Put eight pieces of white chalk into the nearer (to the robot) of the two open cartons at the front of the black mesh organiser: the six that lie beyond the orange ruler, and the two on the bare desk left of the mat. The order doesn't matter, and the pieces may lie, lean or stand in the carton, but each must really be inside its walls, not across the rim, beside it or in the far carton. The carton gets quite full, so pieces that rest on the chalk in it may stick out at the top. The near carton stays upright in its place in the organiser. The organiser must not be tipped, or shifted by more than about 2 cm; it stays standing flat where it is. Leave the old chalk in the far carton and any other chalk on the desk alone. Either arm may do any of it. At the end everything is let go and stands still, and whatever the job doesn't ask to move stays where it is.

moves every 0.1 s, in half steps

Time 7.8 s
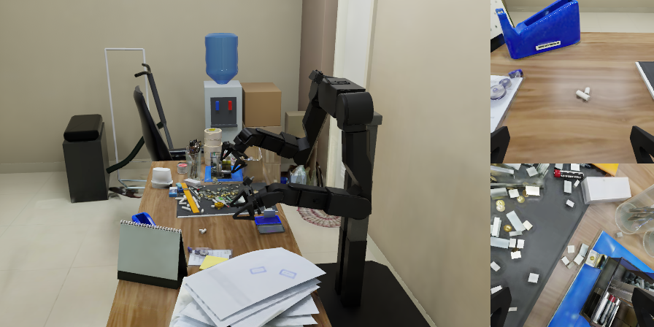C520 R476681739444583494444467576099e567669781 L487680620408537487486500599099e607678624

L484502500497512488460
L468500502497522475460
L449486490490526477460
L443484490490526477479
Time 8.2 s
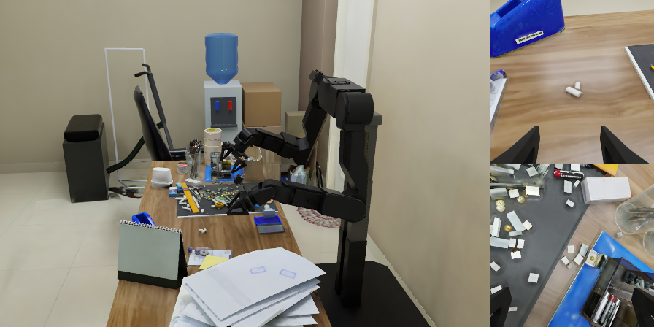C520 R476681739444583494444467576099e567669781 L482681621414552500501503600047e599676616

L450500495493526473495
L452502495493526473500
L453502491491526471500
L451502491491526471500
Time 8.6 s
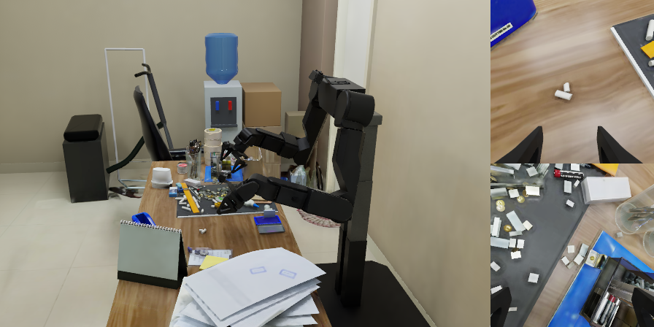C520 R476681739444583494444467576099e567669781 L475681622428569513522504597044e584671606

L449502490493524473500
L451504489493524471500
L451514491493524469500
L447518488491524471500
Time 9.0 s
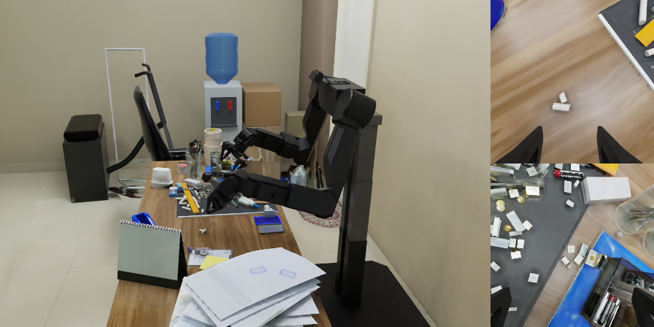C520 R476681739444583494444467576099e567669781 L466682623447582522542502591044e568662599

L459532491494514479500
L473538493497504488500
L488542497499502492500
L492536503499502494500
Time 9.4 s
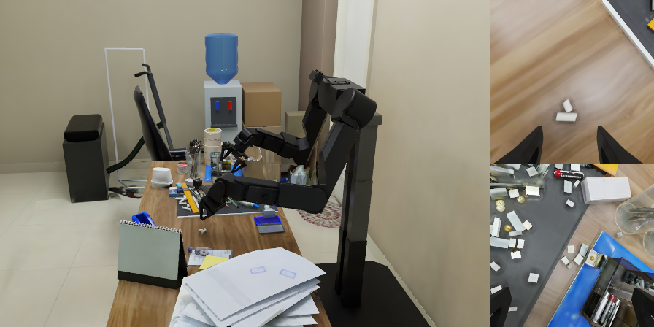C520 R476681739444583494444467576099e567669781 L462688622455586523546500589044e560658598

L486518502498502496500
L483510504e480486496
L483510506e482486496
L489512505500504498500
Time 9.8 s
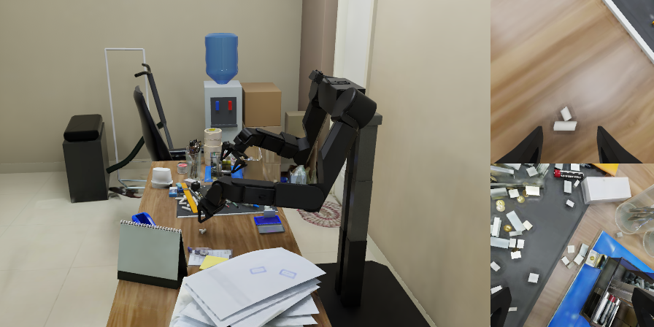C520 R476681739444583494444467576099e567669781 L460692624457587523548500588044e558656598

L490512501
L488506499
L492502499
L494498501
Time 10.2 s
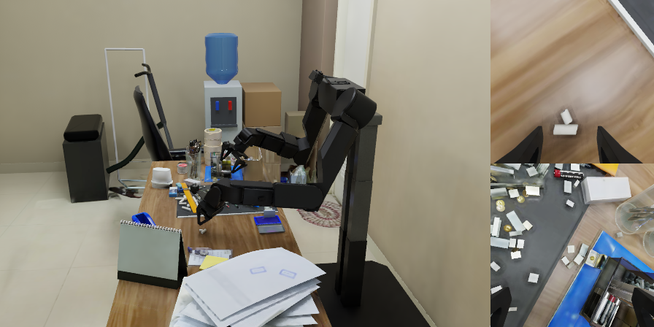C520 R476681739444583494444467576099e567669781 L460693623457587524548499588044e557656598

L494498499
L492496499
L494498499
L494496499
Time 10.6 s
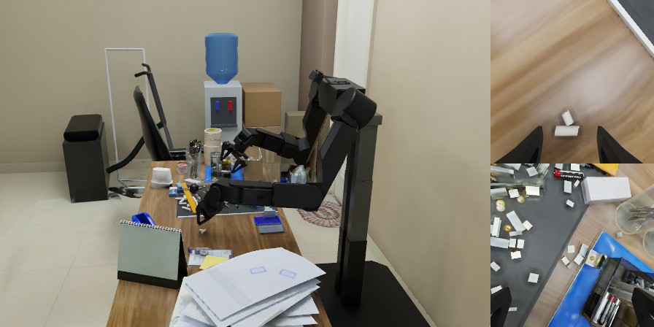C520 R476681739444583494444467576099e567669781 L459693623457587524548499588044e556655598

hold
hold
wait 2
L502514498
L503526494
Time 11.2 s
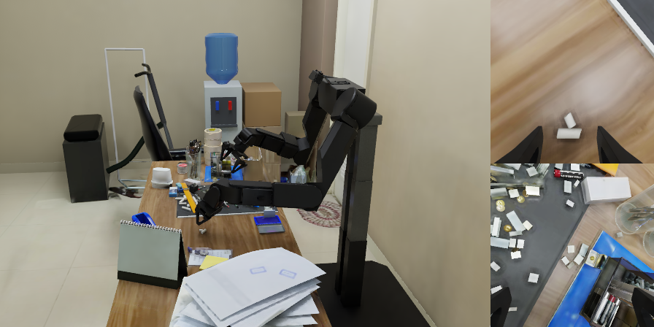C520 R476681739444583494444467576099e567669781 L458694623456587524548500588044e556655598

L507532495
L509532495
L508528499
L510528499498500496500
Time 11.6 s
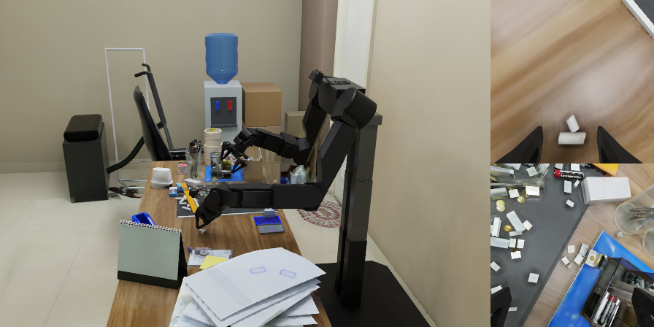C520 R476681739444583494444467576099e567669781 L458697622456587524548501588044e556655598

L510524501
L508520501
L508520501
L508518501
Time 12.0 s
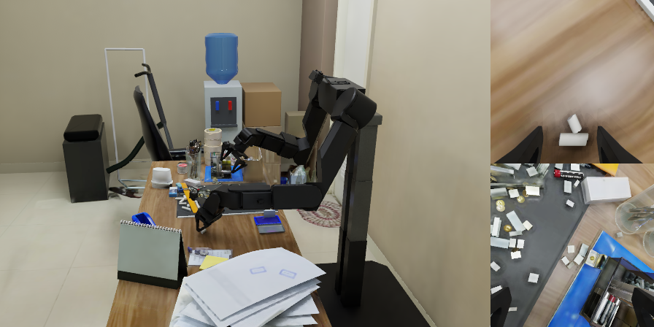C520 R476681739444583494444467576099e567669781 L458700622457587523548501588044e556655598

L508518501
L508516501
L508516501
L508512503
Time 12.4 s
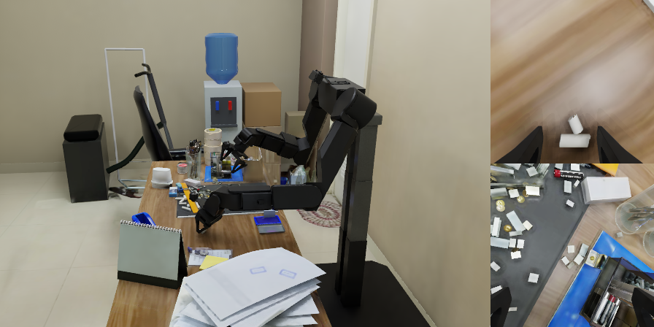C520 R476681739444583494444467576099e567669781 L458701621457587523548501588044e556655598

L508512503
L508510503
L508510503
L506506503
L506506503
L506506503
L506506503
L504506502
L502504502
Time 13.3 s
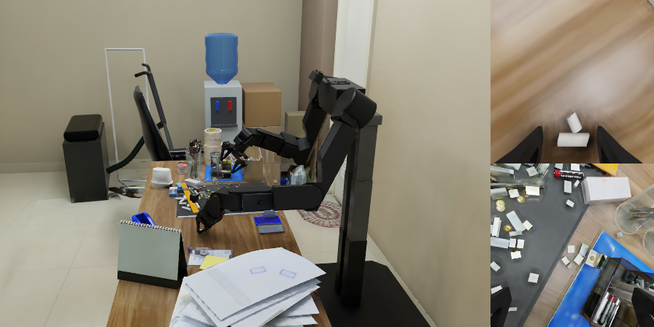C520 R476681739444583494444467576099e567669781 L459702622457587523548501588044e556655598

hold
L502504502
L502506502
L502506502
L500504502
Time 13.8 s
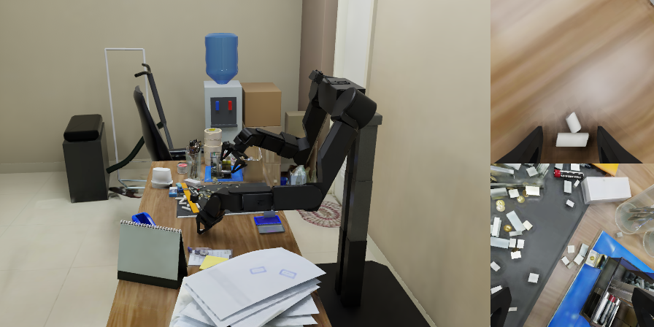C520 R476681739444583494444467576099e567669781 L459702622457587523548501588044e556656598

hold
hold
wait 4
L498502502
L498504502
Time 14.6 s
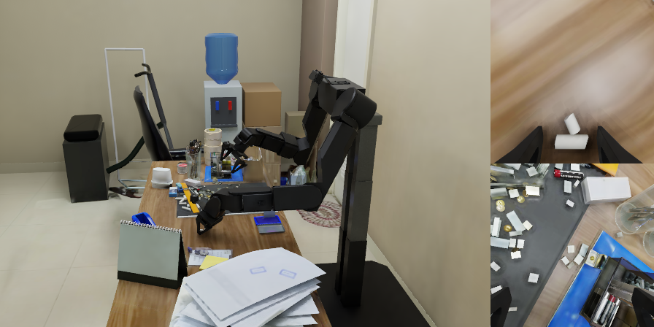C520 R476681739444583494444467576099e567669781 L459703622457587523548501588044e556656598

L500504500
hold
hold
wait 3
L500502500500502498470
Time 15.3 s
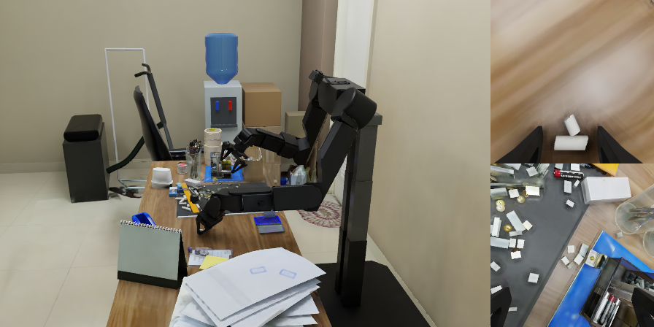C520 R476681739444583494444467576099e567669781 L459703622457587523548501588044e556656598

L500502498500502498470
L499502494500498498483
L500502496500498500491
L500502496500500500491
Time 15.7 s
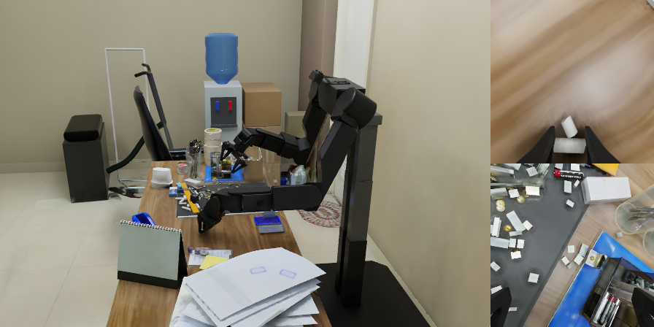C520 R476681739444583494444467576099e567669781 L459703623457587524549500587024e556656598

L502502496500500498491
L494494497502500502490
L486486496501500506490
L482478496
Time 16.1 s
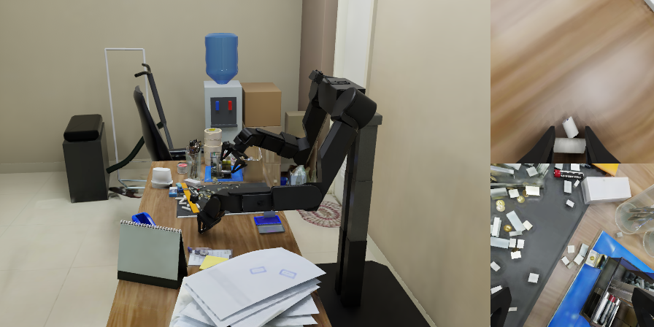C520 R476681739444583494444467576099e567669781 L459703623456586524549500587024e556656598

L479472494499500506490
L478454496
L482436496
L482442500501500508490
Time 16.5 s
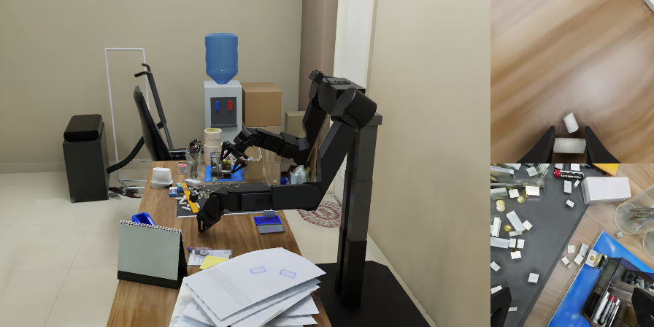C520 R476681739444583494444467576099e567669781 L458701622458588524549500587024e555655598

L478448498501500510490
L482462496501500508490
L482464496501500508490
L484464496501500508490
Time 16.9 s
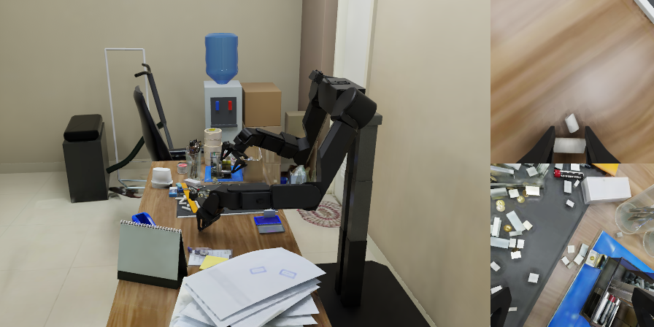C520 R476681739444583494444467576099e567669781 L458699622457587524549500587024e555655598

L484464496501502508490
L486470498501502506490
L492482497
L498494498
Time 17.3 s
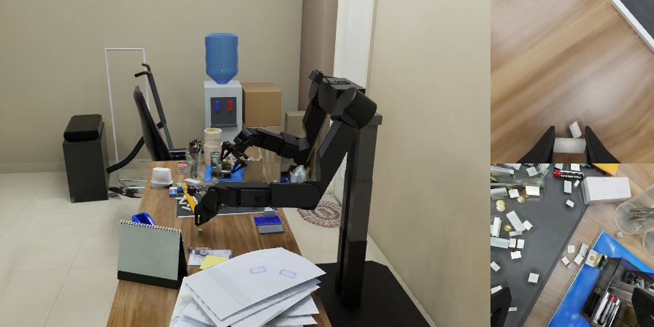C520 R476681739444583494444467576099e567669781 L456695623454586525549501587024e554654598

hold
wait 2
L509500525498498500490
L516502554498496498490
L516506556
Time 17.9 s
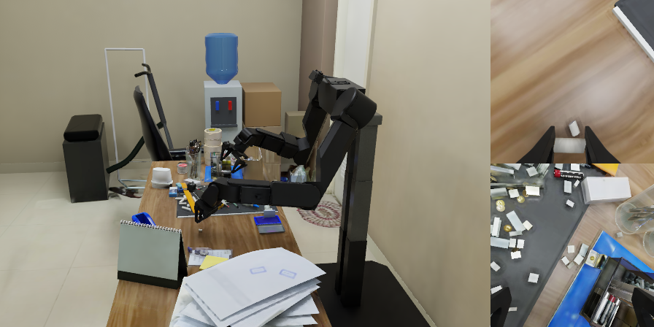C520 R476681739444583494444467576099e567669781 L456692625453586522547502588024e555655600

L524520575502504496490
L526520573501500494490
L527518583503502494490
L524518577503504494490
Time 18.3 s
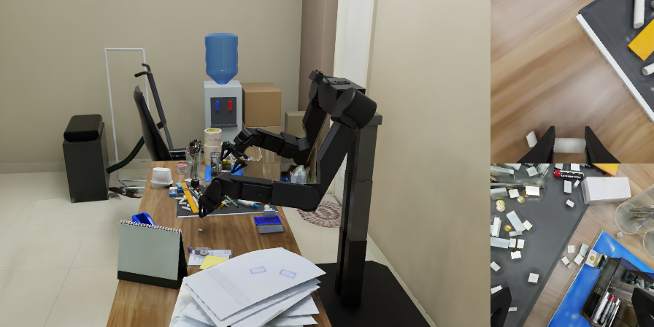C520 R476681739444583494444467576099e567669781 L458693636455586523546501589024e556659605

L520530553
L516540534
L519548530
L519548532501500494490
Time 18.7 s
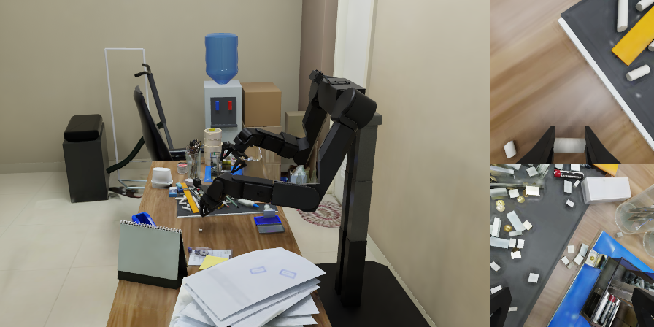C520 R476681739444583494444467576099e567669781 L459695641454586522546502589024e556661608

L519546528499500492490
L519546524499502492490
L520546522501502492490
L520546520501500492490
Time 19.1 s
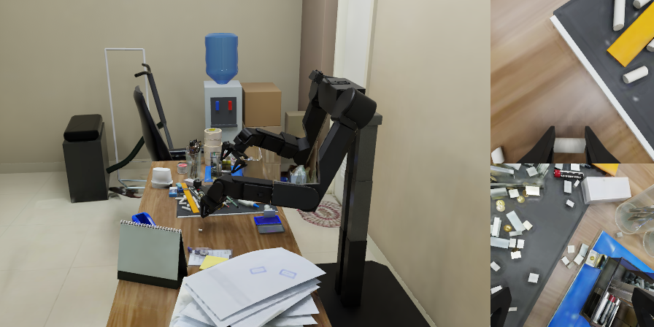C520 R476681739444583494444467576099e567669781 L459697642454586522546502589024e556662609

L522548523501500492490
L520542522501500492490
L518538518501502492490
L516532516499502494490
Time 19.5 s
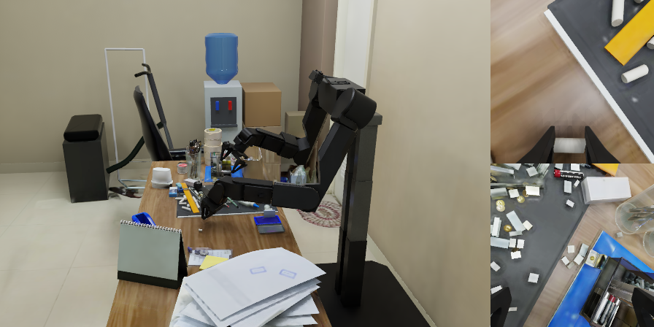C520 R476681739444583494444467576099e567669781 L460699643454586522545501589024e557662610

L517530514499500494490
L516528516501502494490
L516528516501502494490
L513524511
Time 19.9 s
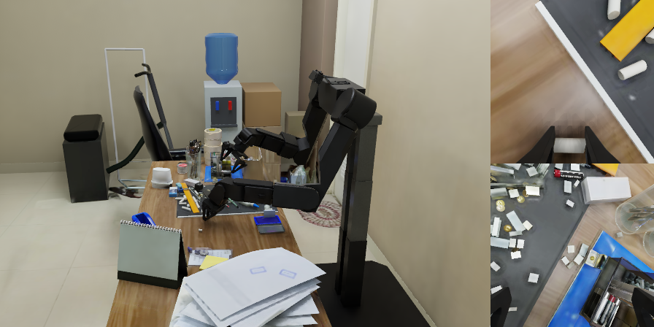C520 R476681739444583494444467576099e567669781 L461701645456587522546500589024e557663611

L508516505
L502506502
hold
hold
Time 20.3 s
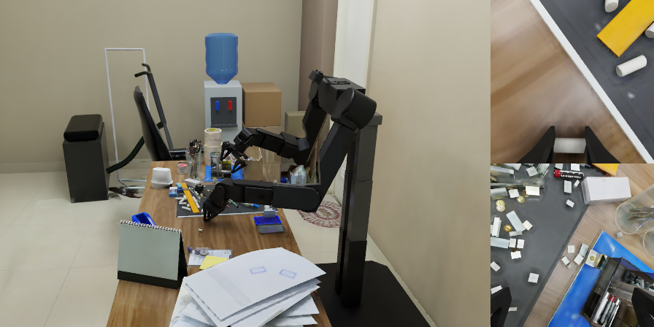C520 R476681739444583494444467576099e567669781 L461703645457587522546500589024e557663611

hold
hold
hold
L500500500500500500514
L500500500500500500513
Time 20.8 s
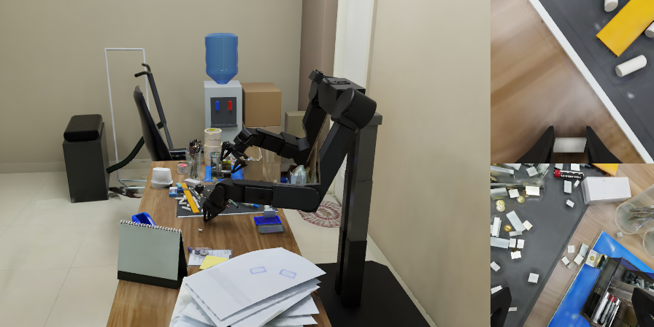C520 R476681739444583494444467576099e567669781 L462703645457587522546500589030e557663611

L500500500500500500510
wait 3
L496494500
L490488499
L489456495500490500500
L489426493502482502500
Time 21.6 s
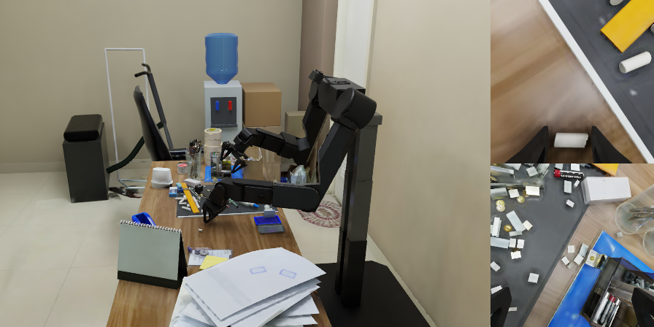C520 R476681739444583494444467576099e567669781 L462701644460589519542500591035e557663612

L480406460503476508488
L474402425503470510488
L476428409501472508493
L474440409499478508500
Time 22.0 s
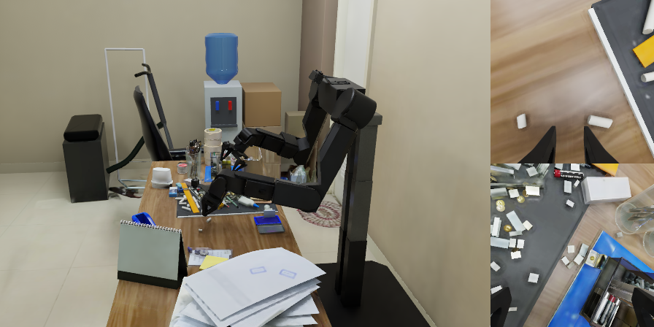C520 R476681739444583494444467576099e567669781 L461691634456589513526498597022e558663611

L475448413497480508500
L477454431499486508500
L482482460499492506500e493482473
L483502476500494504500e492486481
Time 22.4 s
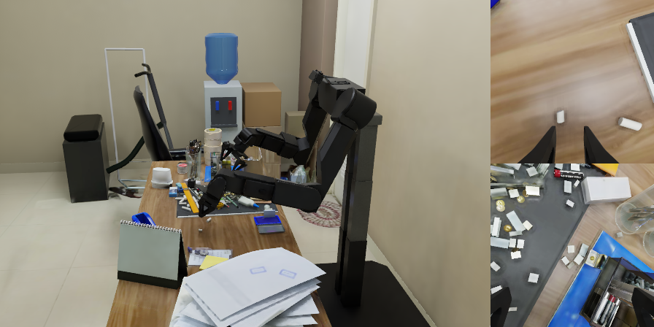C520 R476681739444583494444467576099e567669781 L458689626453588510518499598022e557662607

L488514483
L487512487
L487504489
L487502489
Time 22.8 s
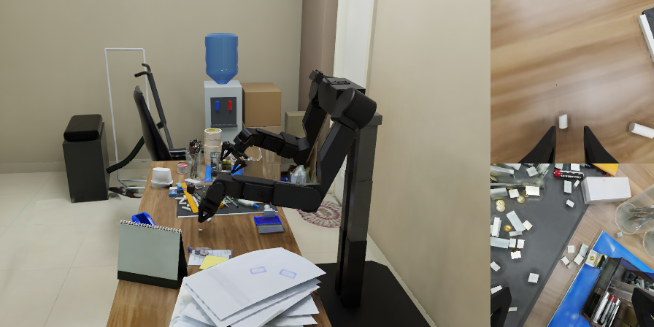C520 R476681739444583494444467576099e567669781 L458693625453588509517499599022e557661607

L487500489
L487500489
L487498491498498504500
L489496493
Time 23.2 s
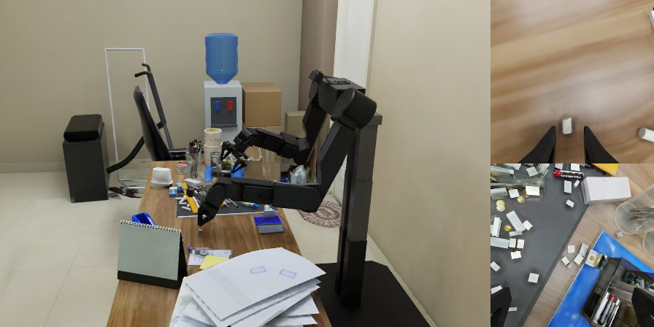C520 R476681739444583494444467576099e567669781 L457696624453588508516500599022e557661607

L490490497
L490490497
L490488497
L492488497
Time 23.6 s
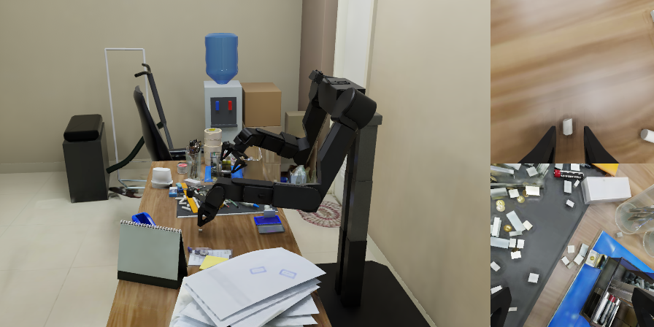C520 R476681739444583494444467576099e567669781 L457696624453588508516500599022e557661607

L490486497
L490486497
L490486497
L492488497
L496492498
hold
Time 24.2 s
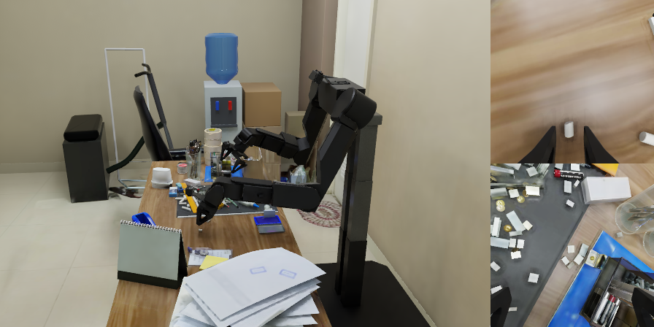C520 R476681739444583494444467576099e567669781 L456695624452587508516500599022e556661607

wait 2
L500516498500496500500
L504534496500492500500
L508550501502494498500
L511556507
